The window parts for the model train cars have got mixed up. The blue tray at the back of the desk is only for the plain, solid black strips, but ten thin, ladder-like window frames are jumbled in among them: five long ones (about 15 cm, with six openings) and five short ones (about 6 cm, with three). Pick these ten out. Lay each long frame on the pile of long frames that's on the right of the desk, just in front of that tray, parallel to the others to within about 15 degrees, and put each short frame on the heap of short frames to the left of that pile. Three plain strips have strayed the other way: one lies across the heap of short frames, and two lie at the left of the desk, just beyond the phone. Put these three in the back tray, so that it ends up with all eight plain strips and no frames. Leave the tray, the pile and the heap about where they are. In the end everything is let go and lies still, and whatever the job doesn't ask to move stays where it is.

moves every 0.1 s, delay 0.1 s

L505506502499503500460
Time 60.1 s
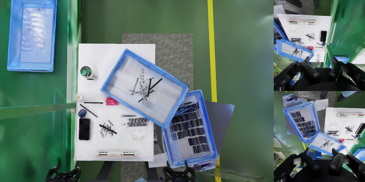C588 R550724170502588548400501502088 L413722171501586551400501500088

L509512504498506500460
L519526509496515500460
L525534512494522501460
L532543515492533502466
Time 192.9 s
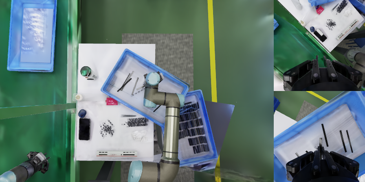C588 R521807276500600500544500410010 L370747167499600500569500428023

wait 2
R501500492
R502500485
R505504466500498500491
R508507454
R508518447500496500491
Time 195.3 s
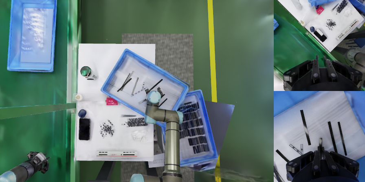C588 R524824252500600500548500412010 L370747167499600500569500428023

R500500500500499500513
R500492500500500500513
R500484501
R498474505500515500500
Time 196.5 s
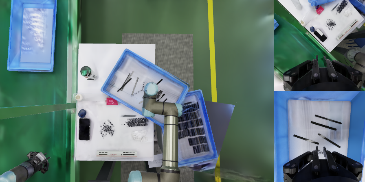C588 R520812264500600500442500419023 L370747167499600500569500428023

R489500524500559500500
R489502525500556500500
R489504525500553500500
R490508522500544500500
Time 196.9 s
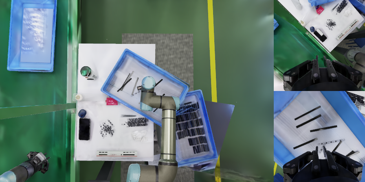C588 R516813272500600500402500478023 L370747167499600500569500428023

R492511519500536500500
R494513510500521500500
R497513506500512500500
R499507501500503500500
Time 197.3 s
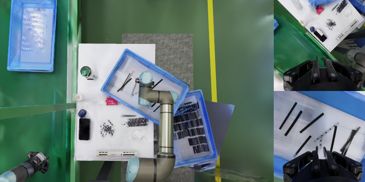C588 R513817278500600500402500519023 L370747167499600500569500428023

R499504501
hold
hold
hold
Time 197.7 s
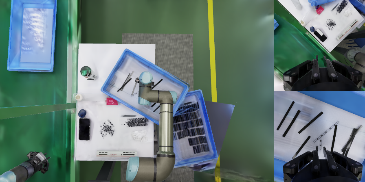C588 R513819278500600499402500521023 L370747167499600500569500428023

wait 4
R500504500500500500493
R500509500500500500493
R500514499500500500494
R500517498
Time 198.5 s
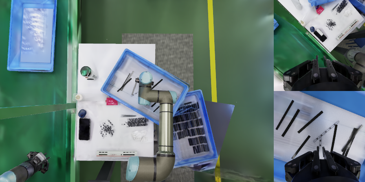C588 R513820279500600500402500520016 L370747167499600500569500428023

R500514499
R500511500
R500507500
R500504499
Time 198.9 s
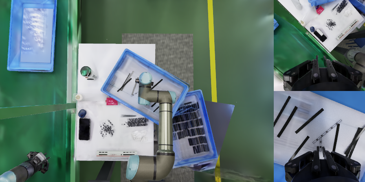C588 R513824279500600500402500520016 L370747167499600500569500428023

R500503499
R500502499
hold
hold
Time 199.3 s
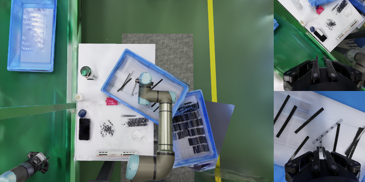C588 R513825279500600500402500520016 L370747167499600500569500428023

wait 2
R500501499500500500491
R500501499500500500491
R500501499500500500492
R500499499
R500493499
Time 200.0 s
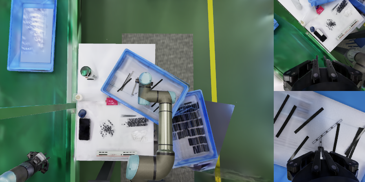C588 R513825279500600500402500520007 L370747167499600500569500428023

R500488499
R499474498
R498464497
R493458492
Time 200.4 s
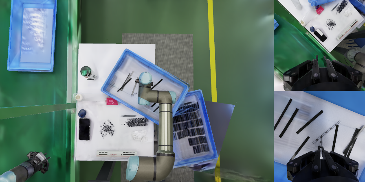C588 R513820278500600499402500520007 L370747167499600500569500428023

R490459489
R490469488
R493479490
R497491495
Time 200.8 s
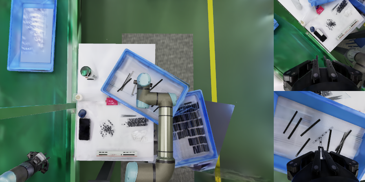C588 R510808275500600500402500520007 L370747167499600500569500428023

R498495498
R500499499
hold
R497492495
R493484492
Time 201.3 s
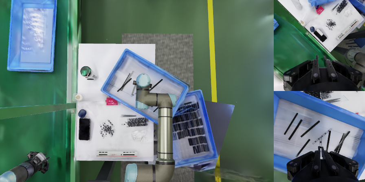C588 R509806273500600499402500520007 L370747167499600500569500428023

R479479474
R467480460
R454485443
R450489439
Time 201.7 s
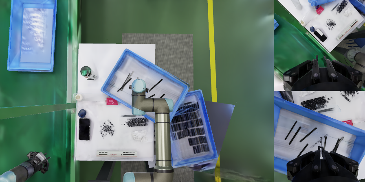C588 R501800263500600499402500520007 L370747167499600500569500428023

R446494434
R446496435
R446498434
R447499434
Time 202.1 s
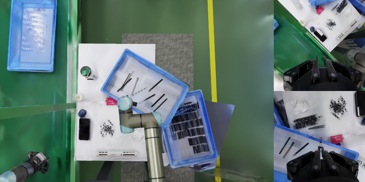C588 R482798240500600500402500520007 L370747167499600500569500428023

R447500434
R447502435
R447508435
R448514436
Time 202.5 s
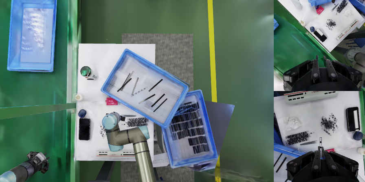C588 R463798217500600500402500520007 L370747167499600500569500428023

R453528442
R458538448
R472547465
R483550478
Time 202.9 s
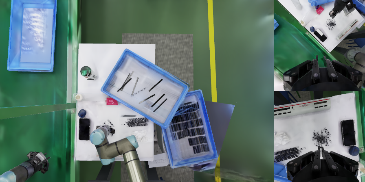C588 R446808197500600500402500520007 L370747167499600500569500428023

R495540493
R498530496
R500514499
R500507499
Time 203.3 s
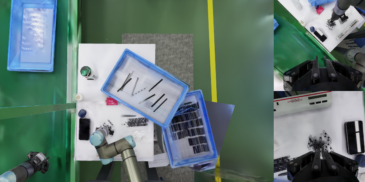C588 R443821193500600500402500520007 L370747167499600500569500428023

hold
hold
R500501499500500500516
R500501499500500500516
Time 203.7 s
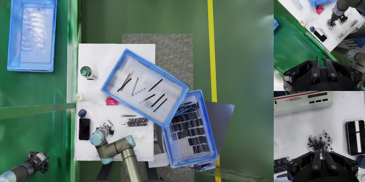C588 R444822193500600500402500520008 L370747167499600500569500428023

R500493500500500500514
R501484500
R505465506500503500500
R509454511501506500500
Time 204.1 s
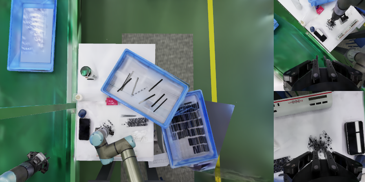C588 R444819193501600499402501520023 L370747167499600500569500428023

R521450526501512500500
R531455535501515500500
R542466548500518500500
R545475551500519500500
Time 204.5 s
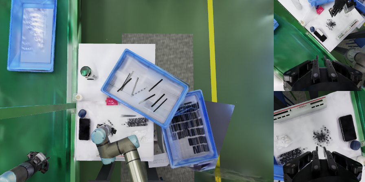C588 R452803202501600500406501534023 L370747167499600500569500428023

R547487555500521500500
R547493555500522500500
R548498555500523500500
R548499555500523500500
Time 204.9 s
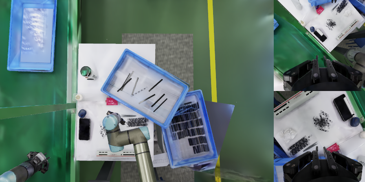C588 R468797221501600500418501557023 L370747167499600500569500428023

R548502555500522500500
R548503555500521500500
R549508555500520500500
R549511555500519500500
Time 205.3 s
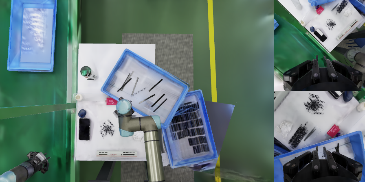C588 R485798241501600500437501578023 L370747167499600500569500428023

R545523551500514500500
R541531547500511500500
R529539532500506500500
R519539522500503500500
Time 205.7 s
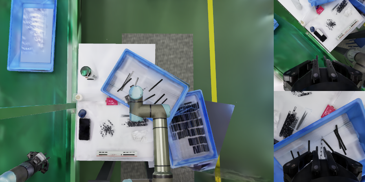C588 R501806259501600500451501587023 L370747167499600500569500428023

R508532508
R504525504
R502511501
R501507500
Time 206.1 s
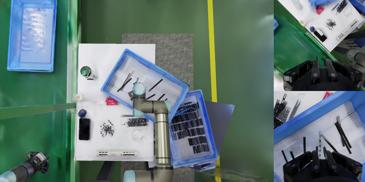C588 R504817263501600500452501588023 L370747167499600500569500428023

hold
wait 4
R500505500500500500493
R500510500500500500493
R500514500500500500494
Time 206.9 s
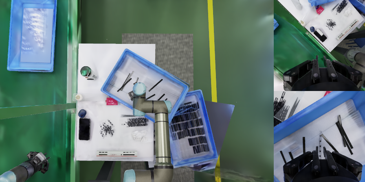C588 R504819263501600500452501588019 L370747167499600500569500428023

R500515500
R500513500
R500510500
R500506500
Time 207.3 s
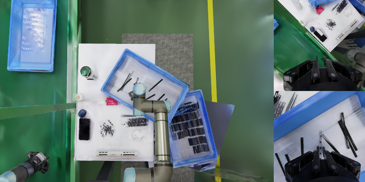C588 R504823263501600500452501588016 L370747167499600500569500428023

R500504500
hold
hold
hold
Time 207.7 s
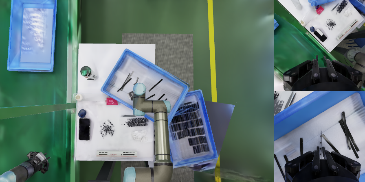C588 R504825263501600500452501588016 L370747167499600500569500428023

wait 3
R500500500500500500491
R500500500500500500491
R500500500500500500492
hold
R500494500
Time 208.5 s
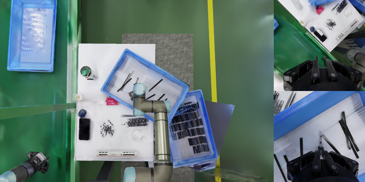C588 R504825263501600500452501588007 L370747167499600500569500428023

R500489500
R500474498
R500462497
R500457490
R499459486
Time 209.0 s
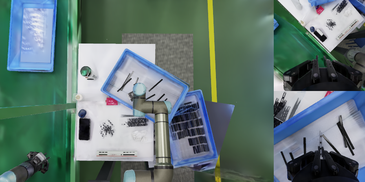C588 R504817261501600499452501588007 L370747167499600500569500428023

R499469485
R499478489
R499490494
R499494498
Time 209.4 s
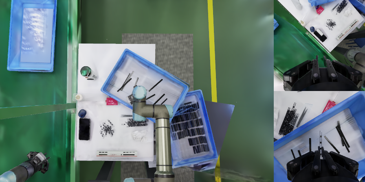C588 R504807257501600499452501588007 L370747167499600500569500428023

R499498500
R499498500
R499498500
R499498500
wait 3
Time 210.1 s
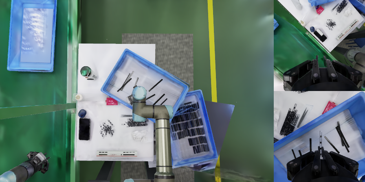C588 R504806257501600500452501588007 L370747167499600500569500428023

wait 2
R500491497
R500482495500502500500
R500472474500505500500
R499470457501508500500
R499476434501511499500
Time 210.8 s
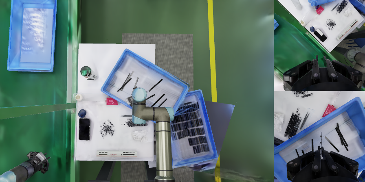C588 R504800251501600500456501590007 L370747167499600500569500428023

R498485426501514499500
R498494418500516499500
R498497418501516499500
R499509424500515499500
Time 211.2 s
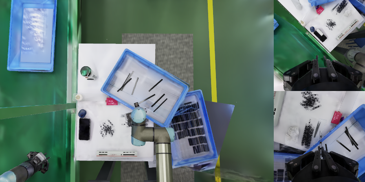C588 R503794224502600500472500596007 L370747167499600500569500428023

R498519429500514499500
R499538450500512499500
R499551466501510499500
R500558487500507499500
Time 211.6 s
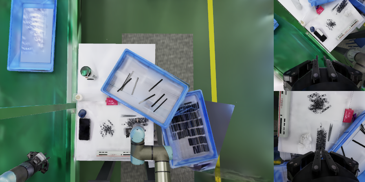C588 R503803202503600500488500599007 L370747167499600500569500428023

R500556494500505500500
R500541500
R500530499
R500514500
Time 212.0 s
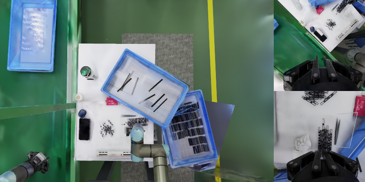C588 R503820199503600501494499600007 L370747167499600500569500428023

R500508499
hold
hold
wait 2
R500501500499500500516
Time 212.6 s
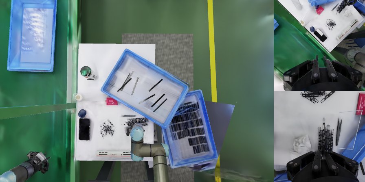C588 R502823199503600501494499600007 L370747167499600500569500428023

R500500500499500500516
R500491500500500500514
R501481501
R501458501
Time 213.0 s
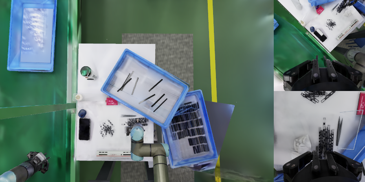C588 R502822199503600500494500600023 L370747167499600500569500428023

R500442501
R504422497
R508415492500500501500
R520412480
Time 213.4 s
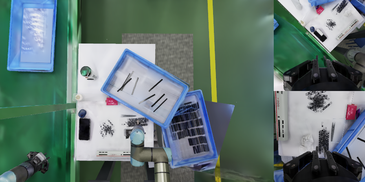C588 R503801198503600500494500600023 L370747167499600500569500428023

R527416472
R536424462500500501500
R539428458
R543437455
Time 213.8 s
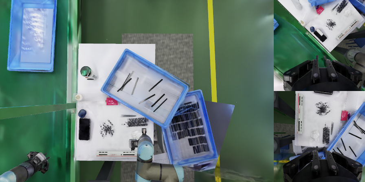C588 R513771187502600500494500600023 L370747167499600500569500428023

R543442455500500501500
R537455461
R531463466
R521476477
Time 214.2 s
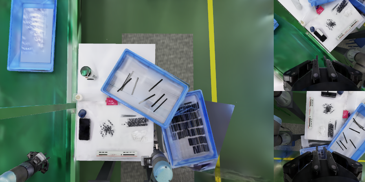C588 R528752172501600499494501600023 L370747167499600500569500428023

R516482483
R507491492
R503495496
hold
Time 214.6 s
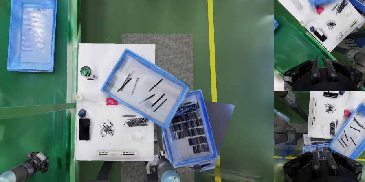C588 R533747167500600499494501600023 L370747167499600500569500428023

hold
hold
hold
hold
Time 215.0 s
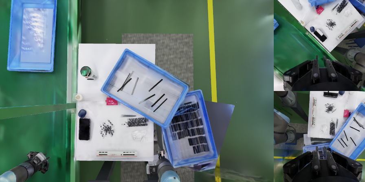C588 R533747167501600499494501600023 L370747167499600500569500428023

hold
hold
hold
hold
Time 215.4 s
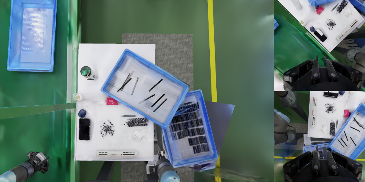C588 R533747167501600499494501600023 L370747167499600500569500428023

hold
hold
hold
